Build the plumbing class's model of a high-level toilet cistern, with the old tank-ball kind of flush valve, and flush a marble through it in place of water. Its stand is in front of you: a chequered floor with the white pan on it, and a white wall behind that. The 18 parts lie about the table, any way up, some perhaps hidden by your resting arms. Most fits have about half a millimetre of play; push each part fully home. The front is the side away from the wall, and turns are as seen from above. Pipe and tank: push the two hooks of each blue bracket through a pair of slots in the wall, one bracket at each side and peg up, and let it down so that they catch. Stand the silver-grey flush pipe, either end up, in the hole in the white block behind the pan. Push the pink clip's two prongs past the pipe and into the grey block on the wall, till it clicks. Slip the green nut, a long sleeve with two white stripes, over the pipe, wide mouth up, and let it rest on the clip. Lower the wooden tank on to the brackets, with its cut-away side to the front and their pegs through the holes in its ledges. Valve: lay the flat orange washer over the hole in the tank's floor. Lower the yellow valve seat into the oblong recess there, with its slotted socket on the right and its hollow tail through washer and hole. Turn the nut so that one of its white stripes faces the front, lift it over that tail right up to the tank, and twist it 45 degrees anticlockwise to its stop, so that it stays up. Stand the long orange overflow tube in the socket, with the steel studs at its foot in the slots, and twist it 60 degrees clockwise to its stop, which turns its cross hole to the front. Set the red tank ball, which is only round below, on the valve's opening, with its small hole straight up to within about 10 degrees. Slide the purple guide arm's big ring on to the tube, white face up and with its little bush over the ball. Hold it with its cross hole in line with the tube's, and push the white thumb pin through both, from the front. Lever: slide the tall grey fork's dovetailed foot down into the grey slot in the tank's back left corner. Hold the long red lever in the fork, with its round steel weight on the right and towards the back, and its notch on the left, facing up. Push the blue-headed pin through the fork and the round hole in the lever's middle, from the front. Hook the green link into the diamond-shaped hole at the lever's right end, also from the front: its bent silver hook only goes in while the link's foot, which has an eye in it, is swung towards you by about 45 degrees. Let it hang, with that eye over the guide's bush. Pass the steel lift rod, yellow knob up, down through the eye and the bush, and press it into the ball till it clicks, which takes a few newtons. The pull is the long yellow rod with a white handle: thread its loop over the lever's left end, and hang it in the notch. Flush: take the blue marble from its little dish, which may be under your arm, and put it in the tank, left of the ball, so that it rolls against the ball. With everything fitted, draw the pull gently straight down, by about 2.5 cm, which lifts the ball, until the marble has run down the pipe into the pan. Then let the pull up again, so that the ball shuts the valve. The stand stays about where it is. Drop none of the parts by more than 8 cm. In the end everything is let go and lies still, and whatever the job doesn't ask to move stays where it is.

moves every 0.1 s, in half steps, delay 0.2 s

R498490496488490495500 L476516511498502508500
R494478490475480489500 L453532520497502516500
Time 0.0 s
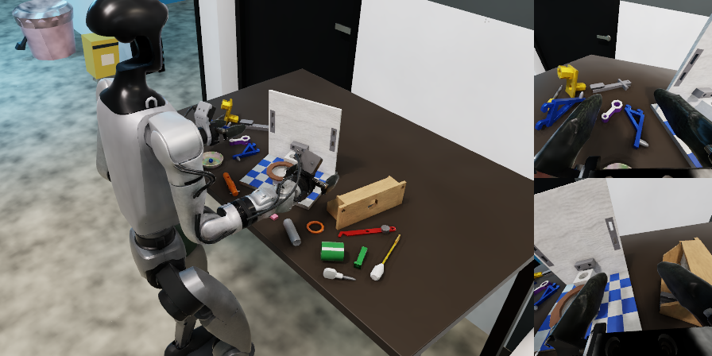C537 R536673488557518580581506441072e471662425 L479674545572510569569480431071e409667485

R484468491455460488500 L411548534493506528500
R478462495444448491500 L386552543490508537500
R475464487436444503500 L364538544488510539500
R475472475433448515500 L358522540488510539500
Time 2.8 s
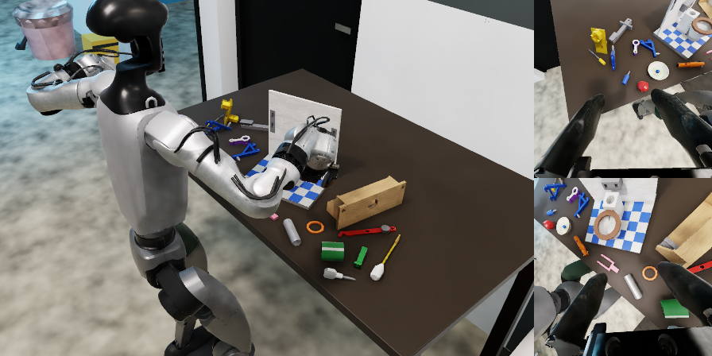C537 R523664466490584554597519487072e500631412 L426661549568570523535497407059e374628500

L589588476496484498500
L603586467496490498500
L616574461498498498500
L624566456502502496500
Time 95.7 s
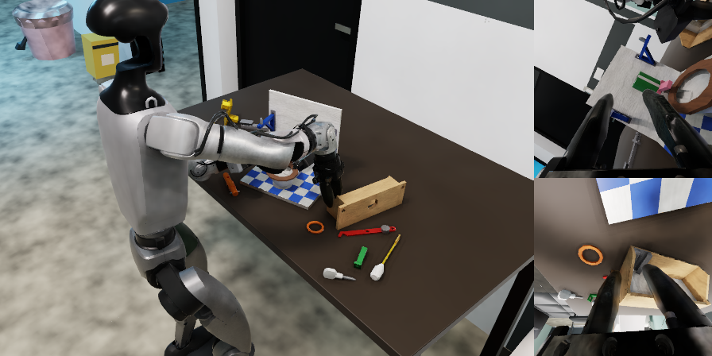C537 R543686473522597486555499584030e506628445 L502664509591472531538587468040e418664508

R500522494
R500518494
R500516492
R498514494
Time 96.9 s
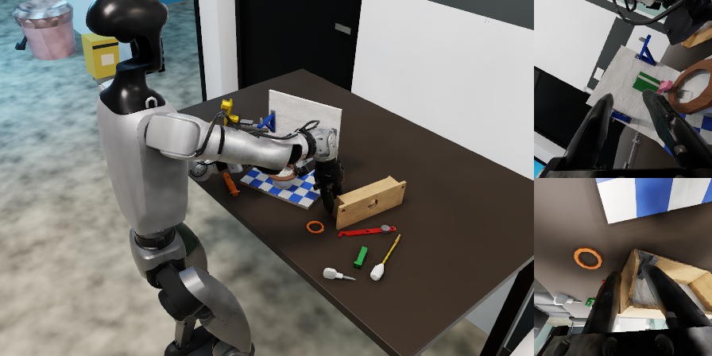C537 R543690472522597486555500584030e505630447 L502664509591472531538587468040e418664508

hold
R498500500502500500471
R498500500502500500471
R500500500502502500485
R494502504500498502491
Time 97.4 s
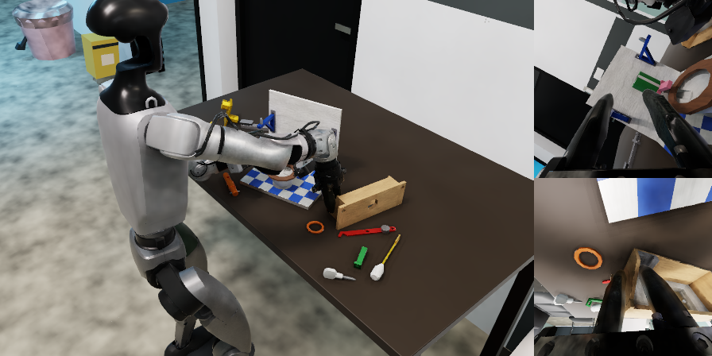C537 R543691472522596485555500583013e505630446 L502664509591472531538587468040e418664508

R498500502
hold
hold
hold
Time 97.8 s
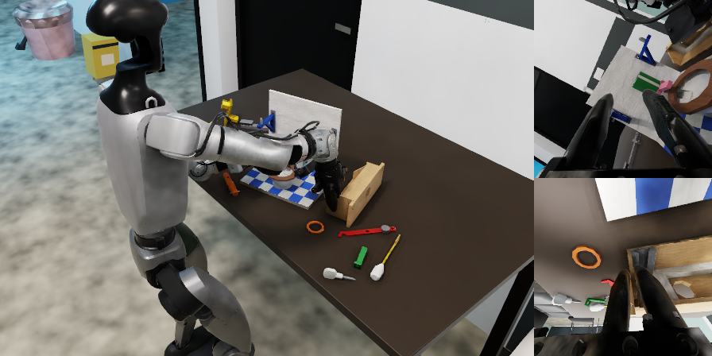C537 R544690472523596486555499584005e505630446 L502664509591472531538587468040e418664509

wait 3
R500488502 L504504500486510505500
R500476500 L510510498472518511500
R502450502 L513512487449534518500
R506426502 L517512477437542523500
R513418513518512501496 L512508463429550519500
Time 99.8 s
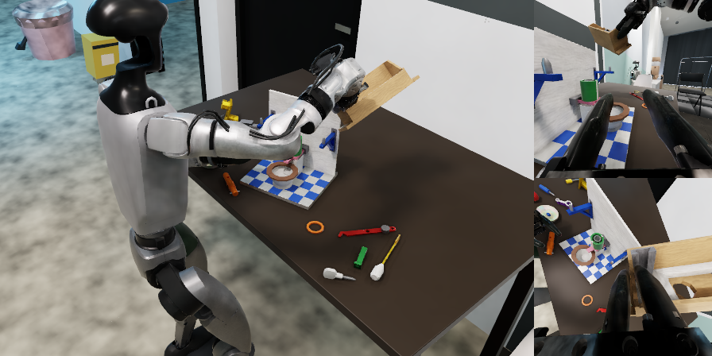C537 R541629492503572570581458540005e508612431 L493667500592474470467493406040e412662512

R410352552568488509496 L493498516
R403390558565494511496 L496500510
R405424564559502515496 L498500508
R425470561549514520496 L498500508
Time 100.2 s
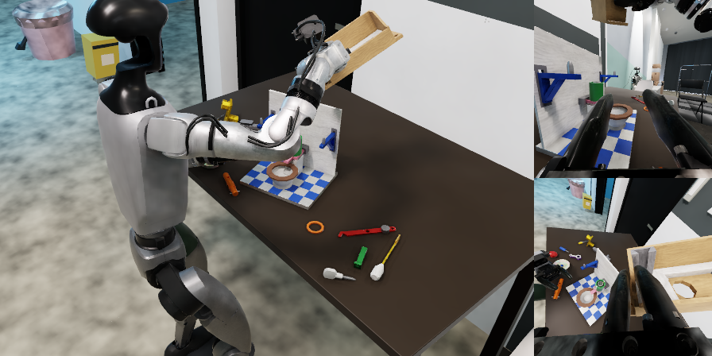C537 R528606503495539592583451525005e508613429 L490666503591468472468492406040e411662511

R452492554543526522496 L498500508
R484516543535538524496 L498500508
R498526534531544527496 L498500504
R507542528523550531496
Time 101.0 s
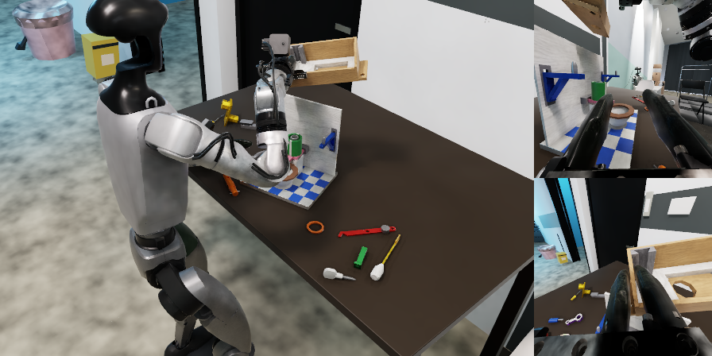C537 R515617522528506596595483474005e502638443 L490666504591468473469492405040e411662512

R461578520485532523496
R461560514483522513496
R460548512484516509496e448518536
R472560507484506505496
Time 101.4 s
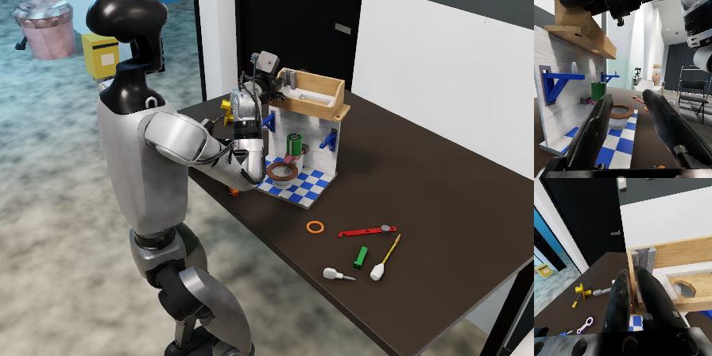C537 R510631527548518586587500451005e490648454 L490666504591468473469492405040e411662512

R480570505486498503496
R482562505486492501496
R484560503482492503496
R486560501478492505496
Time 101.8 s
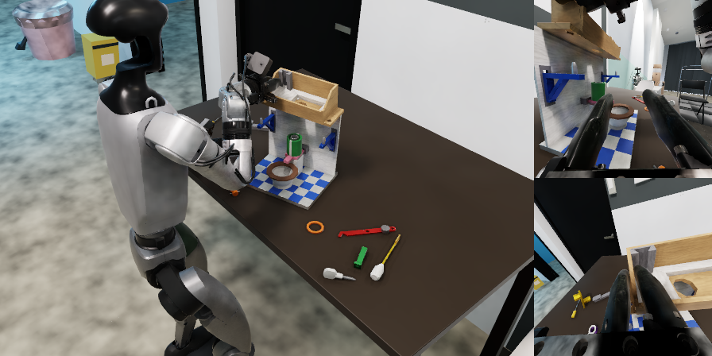C537 R508632528556515581582504443005e485650457 L490666504591468473469492405040e411662512

R484558501478492505496
R484558501476492505496
R486560501476492505496
R486560501476492505496
R486560501478492505496
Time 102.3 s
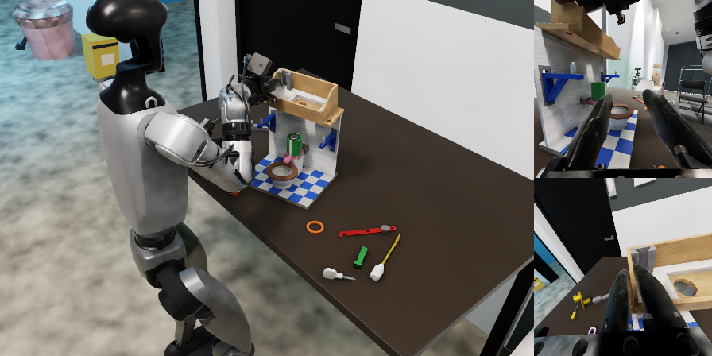C537 R508632528556514581582504443005e485651456 L490666504591468473469492405040e411662512

R486560501478492505496
R484566501476490507496
R482570501474490507496
R480572501472490509496
R480576501470488509496
R478582501468488511496
R476582501468488509496
R474588499468486511496
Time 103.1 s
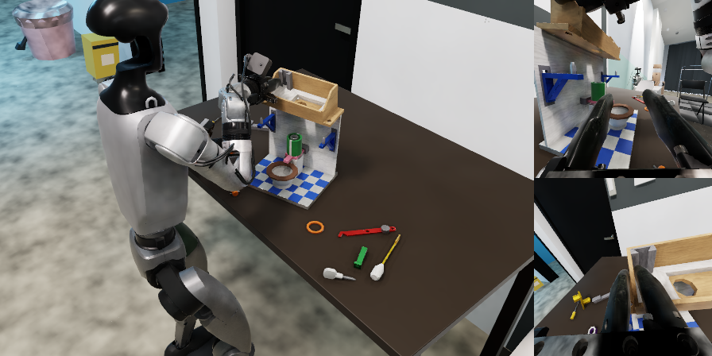C537 R508632528556515581582503443005e485650456 L490666504591468473469492405040e411662512

R474594499466486512496
R472594499464486512496
R470600499463484514496
R500500500500500500496
hold
R500512496
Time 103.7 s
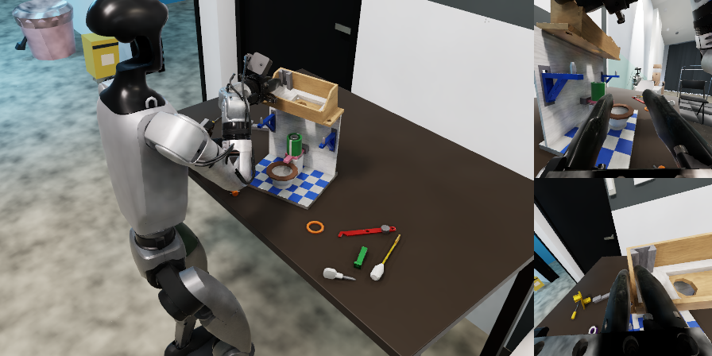C537 R508632528556515581582504443005e485650457 L490666504591468473469492405040e411662512

R496514496
R496518498494498502496
R498520498494500502496
R496526498490498504496
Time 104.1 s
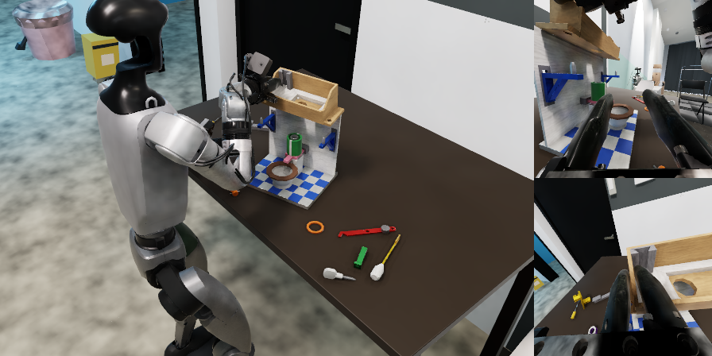C537 R508632528556515581582503443005e485650457 L490666504591468473469492405040e411662512

R494532498488498505496
R492532498488496505496
R490536498488496507496
R488542499486496507496
R488544499484496507496
R486548499482494507496
R484552499480492509496
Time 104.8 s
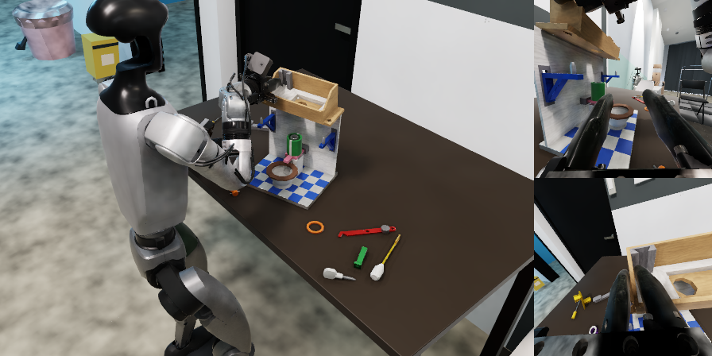C537 R508632528556516581582504443005e484650457 L490666504591468473469492405040e411662512

R484554499480492509496
R482560501478492509496
R500500500500500500496
R500500500
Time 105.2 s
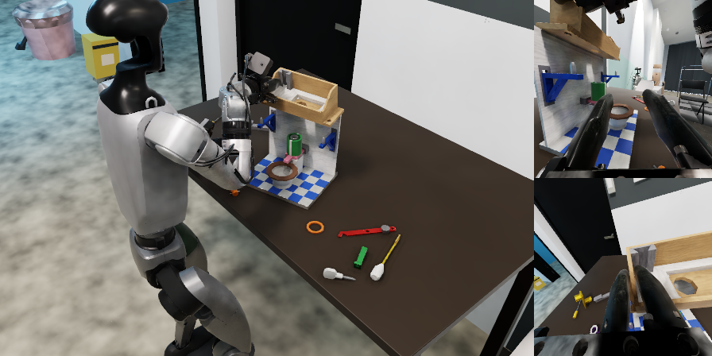C537 R508632528556517581582505443006e484650457 L490666504591468473469492405040e411662512

R498506500
R498508500
R496512500
R496512500
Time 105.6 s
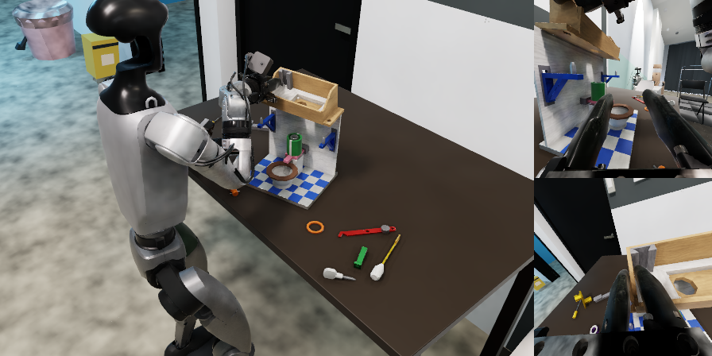C537 R508632528556517581582505443006e484650458 L490666504591468473469492405040e411662512

R494518500494498504496
R492524500492496504496
R494526498490496504496
R492532498488496505496
R490538498486494507496
R490538498486494507496
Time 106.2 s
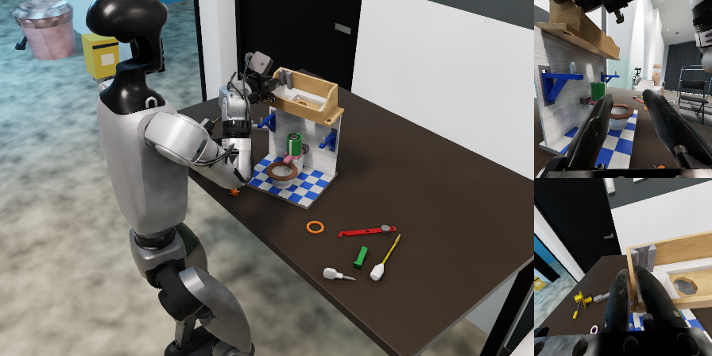C537 R508632528556517581582506443006e484650458 L490666504591468473469492405040e411662512

R488542501484494507496
R486546501482494507496
R486548501482494509496
R484554501480492509496
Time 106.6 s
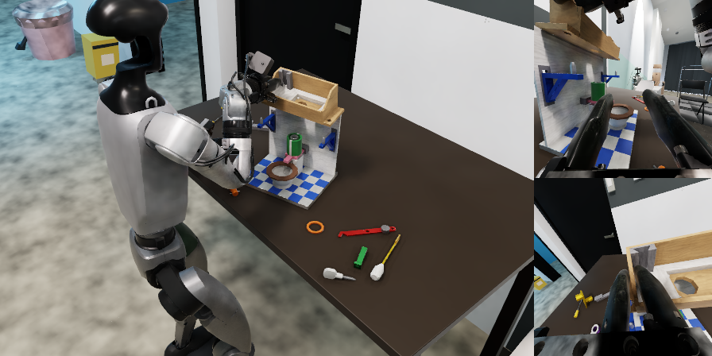C537 R508632528555518581582506443006e484650458 L490666504591468473469492405040e411662512

R500500500500500500496
hold
R500504500
R498508500
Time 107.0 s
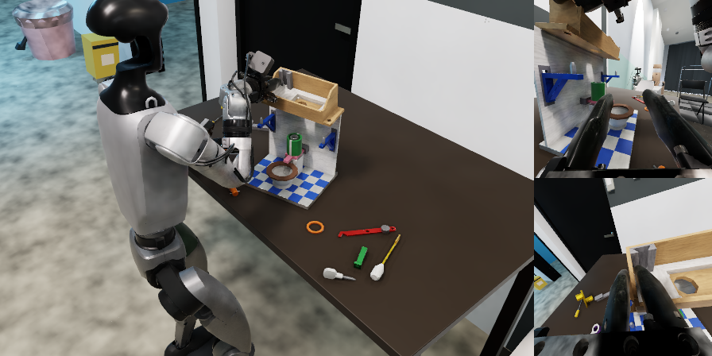C537 R508632528555519581582507443006e484650458 L490666504591468473469492405040e411662512

R498512500
R494516498494498504496
R492522498492496504496
R494526498492498504496
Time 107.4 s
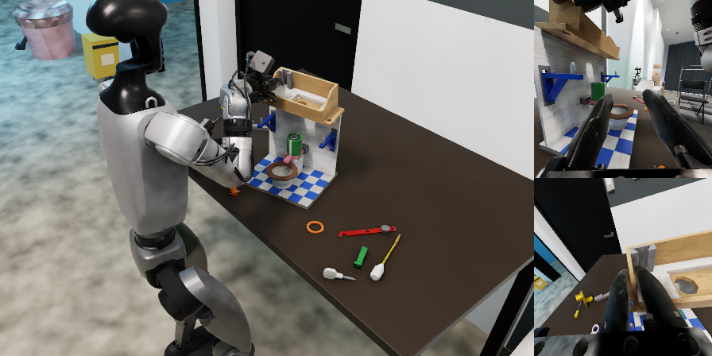C537 R508632528555519581582507443006e484650458 L490666504591468473469492405040e411662512

R492530498490496504496
R492536498488496507496
R490538498486496507495
R488542499486494507495
R486546499484494507495
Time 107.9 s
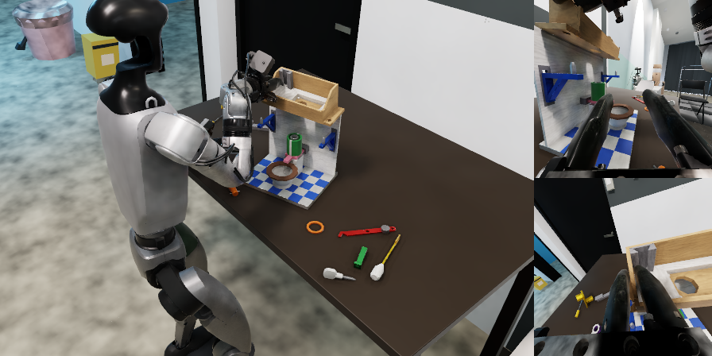C537 R508632528555519581582508443006e484650459 L490666504591468473469492405040e411662512

R486548499482492507495
R484554499480492509495
R500500500500500500495
R500500500
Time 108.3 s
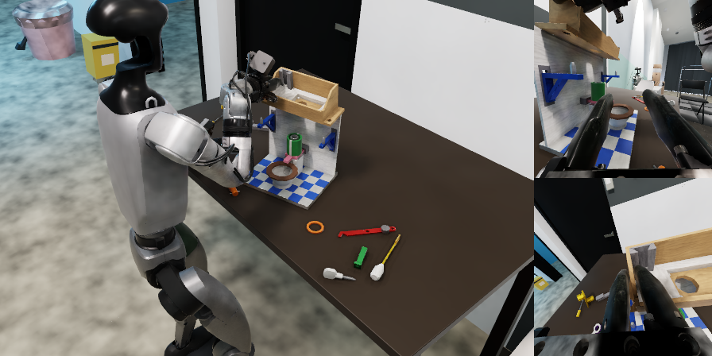C537 R508632528555520581582509443006e484650459 L490666504591468473469492405040e411662512

R500504500
R498510500
R496510500
R496512498
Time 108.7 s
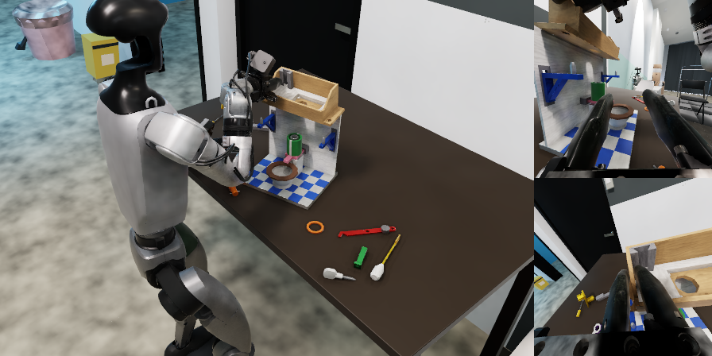C537 R508632529555520581582509443006e484649459 L490666504591468473469492405040e411662512

R496516498
R496522498
R498526498
R496530500494498502495
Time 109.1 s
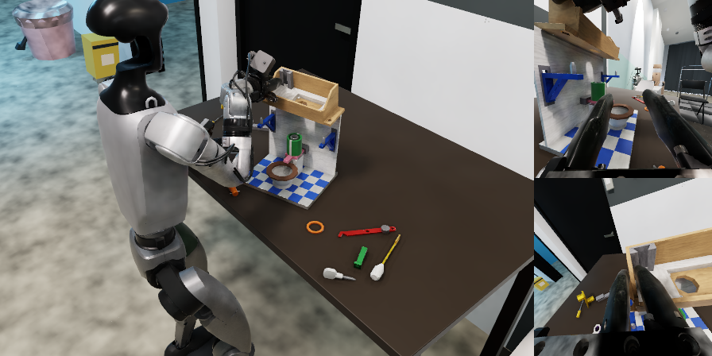C537 R508632529555519581582509443006e484650459 L490666504591468473469492405040e411662512

R494534500494498502495
R496536500492498502495
R494540500492496502495
R494546500490496502495
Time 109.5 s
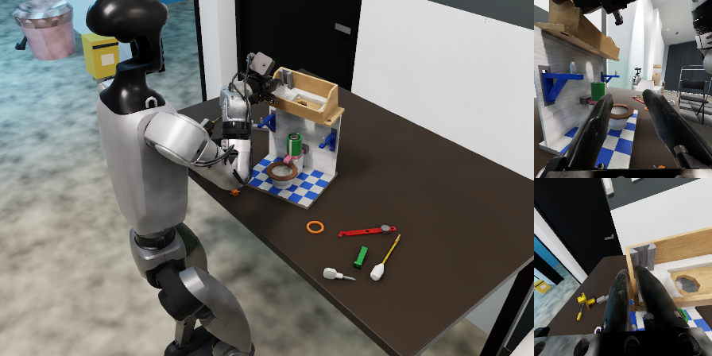C537 R508632529555516582581511443006e483651457 L490666504591468473469492405040e411662512

R494550500488496503495
R496554498486498503495
R496560498484498503495
R498562498482498505495
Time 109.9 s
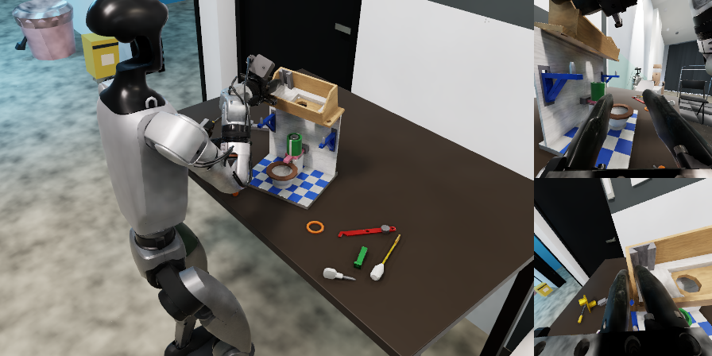C537 R508632529555513582581512443007e483652456 L490666504591468473469492405040e411662512

R496564498480496505494
R496568498480496505494
R492570498472494507494
R500500500500500500494
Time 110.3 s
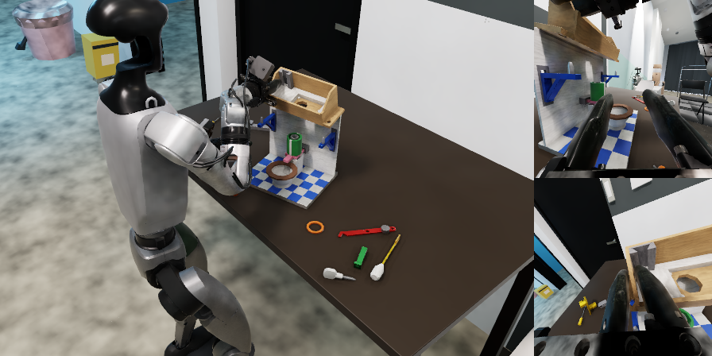C537 R508632529556510582581513443007e483652455 L490666504591468473469492405040e411662512

R500500500
R500508500
R498512500
R498512500
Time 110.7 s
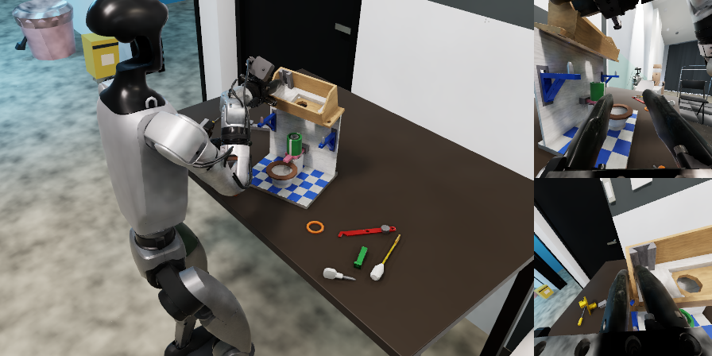C537 R508632529556510583582513444007e483652455 L490666504591468473469492405040e411662512

R498512500
R496518500494498504494
R494524500490496504494
R494526498488496507494
R492532500484496507494
R490538500482494509494
R490540500482494509494
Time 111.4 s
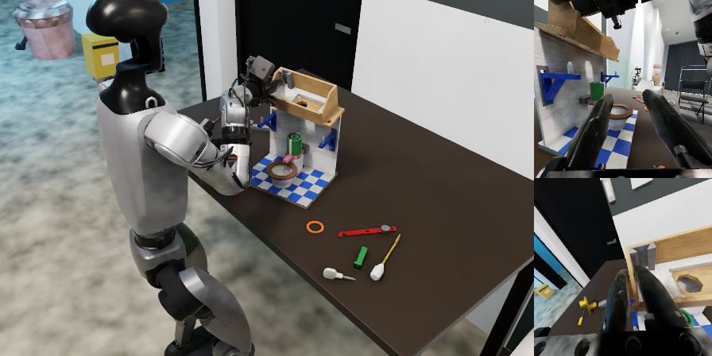C537 R508632529555511583582513444007e483652455 L490666504591468473469492405040e411662512

R488544501480494509494
R486550499476494511494
R486552499476492509494
R484558499474492511494
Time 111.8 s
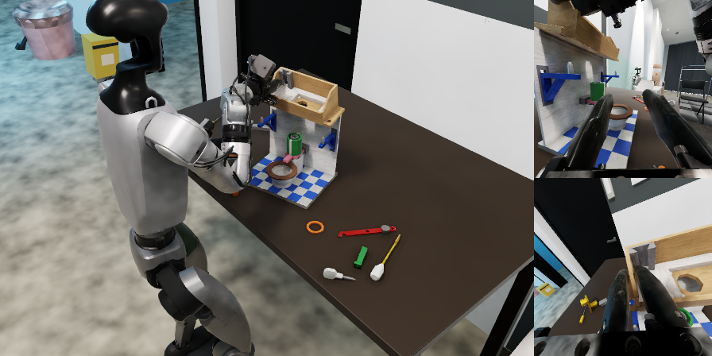C537 R508632529555514583581514444007e483652456 L490666504591468473469492405040e411662512

R500500500500500500494
R500500500500500500494
R498504500
R496508500
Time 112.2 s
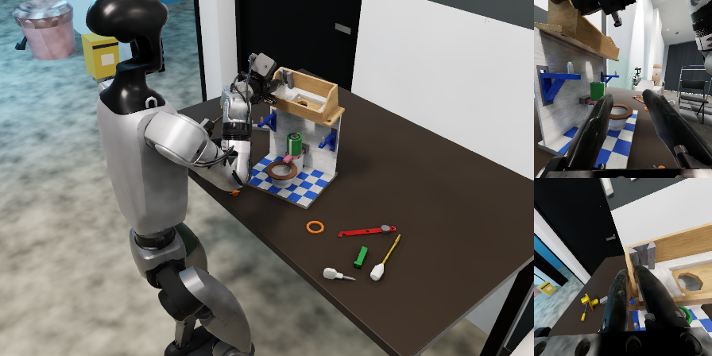C537 R508632529554516582581515444008e483651457 L490666504591468473469492405040e411662512

R496510500
R494516502494496502494
R492522502490496504494
R494524500488496505494
R492528500486496507494
R488532501486494507494
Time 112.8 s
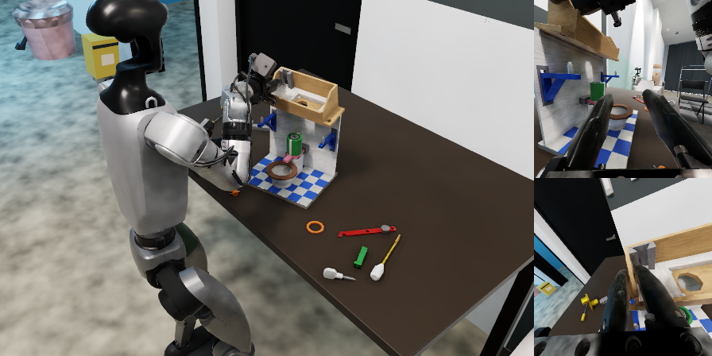C537 R508632529554516582581515444007e483651457 L490666504591468473469492405040e411662512

R488534501486494507494
R486540501482494509494
R484544501480492509494
R484548501480492509494
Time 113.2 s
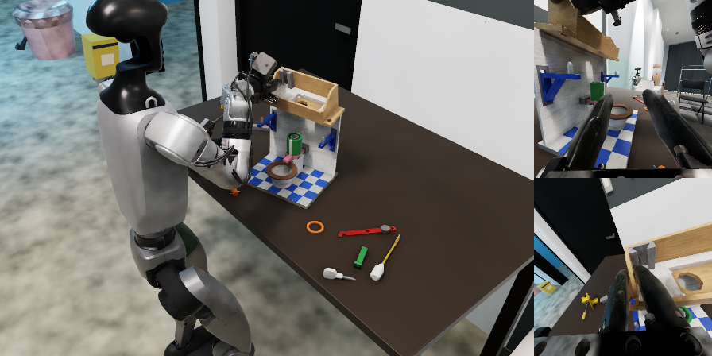C537 R508632529554518582581515444007e483651458 L490666504591468473469492405040e411662512

R500500500500500500494
hold
hold
R498506500
